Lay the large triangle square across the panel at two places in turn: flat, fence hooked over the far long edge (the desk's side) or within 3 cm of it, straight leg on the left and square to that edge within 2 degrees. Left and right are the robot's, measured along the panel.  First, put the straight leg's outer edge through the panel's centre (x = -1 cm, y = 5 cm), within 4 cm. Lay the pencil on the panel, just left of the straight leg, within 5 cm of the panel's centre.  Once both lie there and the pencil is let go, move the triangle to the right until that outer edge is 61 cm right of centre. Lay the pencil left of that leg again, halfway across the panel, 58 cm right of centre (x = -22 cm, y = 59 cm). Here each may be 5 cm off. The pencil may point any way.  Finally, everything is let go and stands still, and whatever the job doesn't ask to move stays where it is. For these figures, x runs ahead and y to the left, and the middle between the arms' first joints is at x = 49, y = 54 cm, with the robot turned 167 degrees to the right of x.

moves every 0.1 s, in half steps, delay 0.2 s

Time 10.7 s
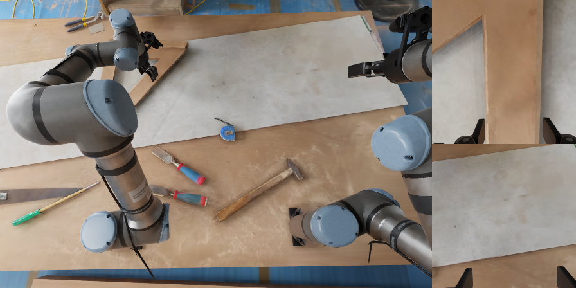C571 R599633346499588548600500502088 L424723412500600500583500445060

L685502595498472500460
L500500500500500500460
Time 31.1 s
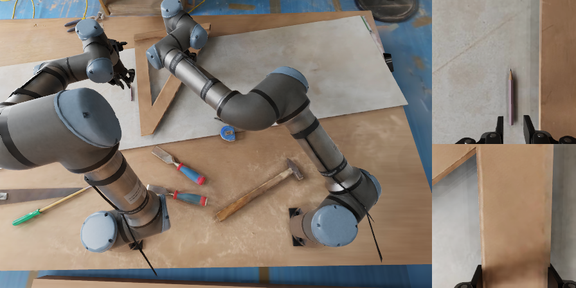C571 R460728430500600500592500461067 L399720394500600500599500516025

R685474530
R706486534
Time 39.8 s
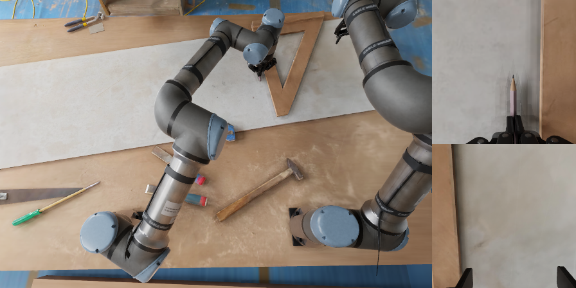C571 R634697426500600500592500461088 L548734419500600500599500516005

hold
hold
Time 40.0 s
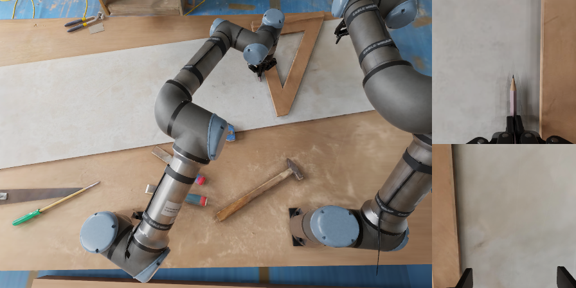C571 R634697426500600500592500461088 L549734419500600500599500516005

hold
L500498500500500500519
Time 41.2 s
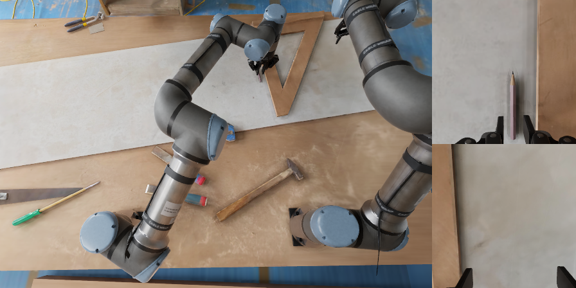C571 R634697426500600500592500461088 L548725418500600500599500516024

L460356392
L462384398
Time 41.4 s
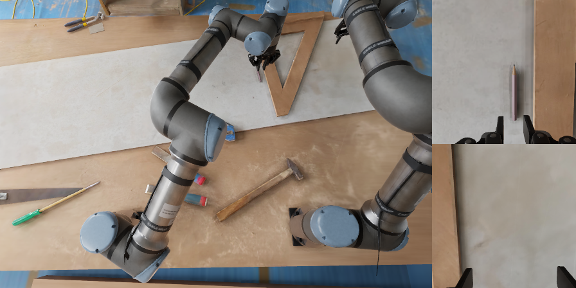C571 R634697426500600500592500461088 L547715414500600500599500516024

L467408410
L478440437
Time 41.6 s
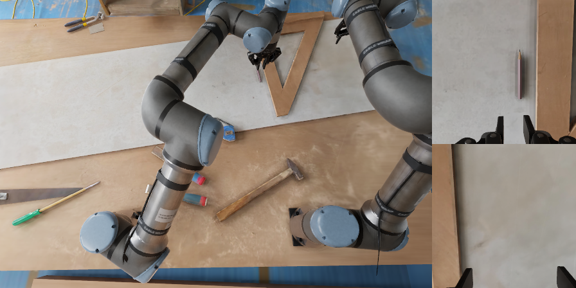C571 R634697426500600500592500461088 L544707408500600500599500516024

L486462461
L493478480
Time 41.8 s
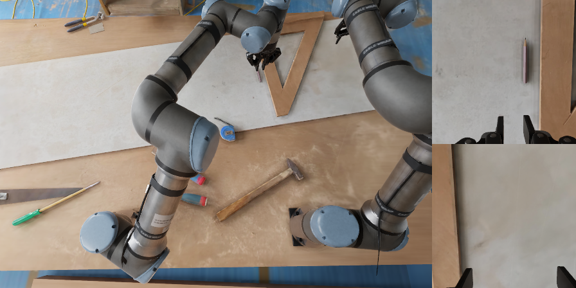C571 R634697426500600500592500461088 L543702402500600500599500516024

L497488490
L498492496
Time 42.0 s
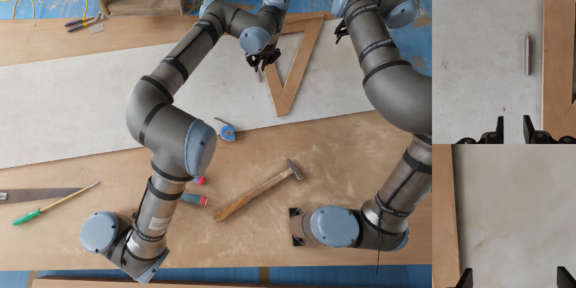C571 R634697426500600500592500461088 L542700400500600500599500516024

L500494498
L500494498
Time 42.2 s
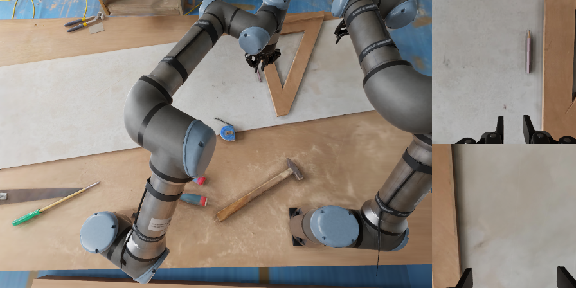C571 R634697426500600500592500461088 L542700400500600500599500516024

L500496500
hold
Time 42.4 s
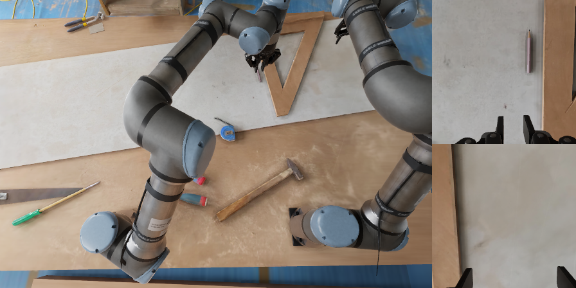C571 R634697426500600500592500461088 L542699400500600500599500516024

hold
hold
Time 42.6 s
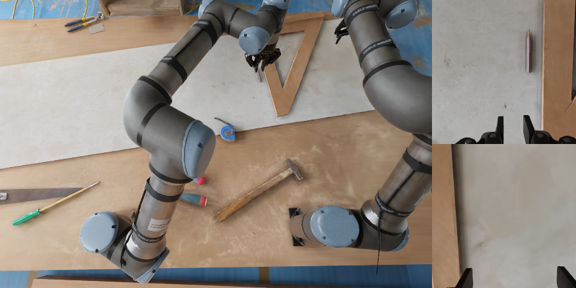C571 R634697426500600500592500461088 L542699400500600500599500516024

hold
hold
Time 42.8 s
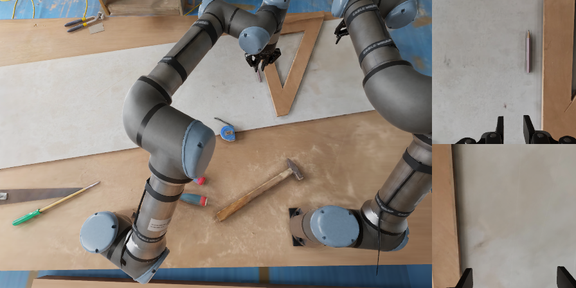C571 R634697426500600500592500461088 L542699400500600500599500516024

hold
hold
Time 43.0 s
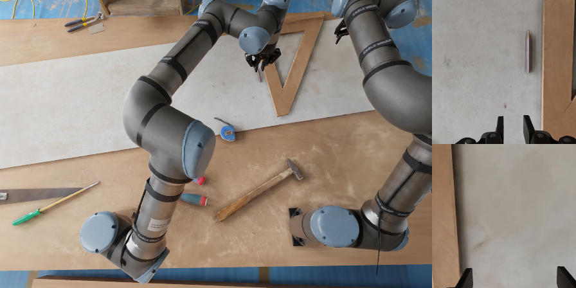C571 R634697426500600500592500461088 L542699400500600500599500516024

hold
hold
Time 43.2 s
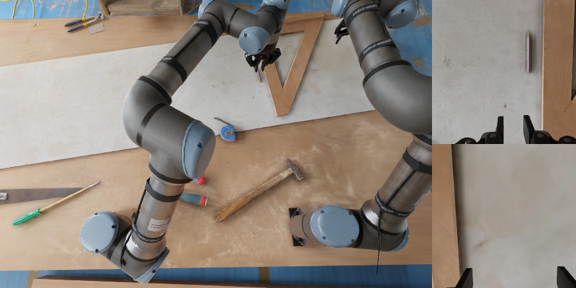C571 R634697426500600500592500461088 L542699400500600500599500516024

hold
hold
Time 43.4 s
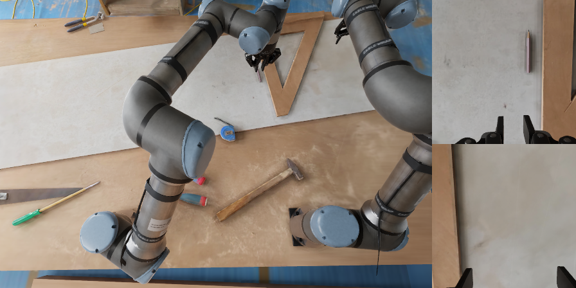C571 R634697426500600500592500461088 L542699400500600500599500516024

hold
hold
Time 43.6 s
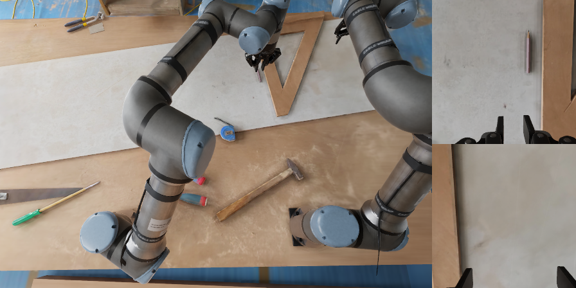C571 R634697426500600500592500461088 L542699400500600500599500516024

hold
hold
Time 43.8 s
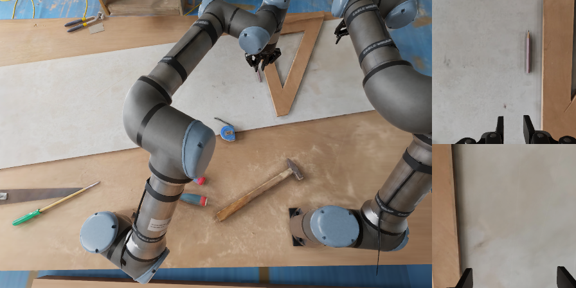C571 R634697426500600500592500461088 L542699400500600500599500516024

done
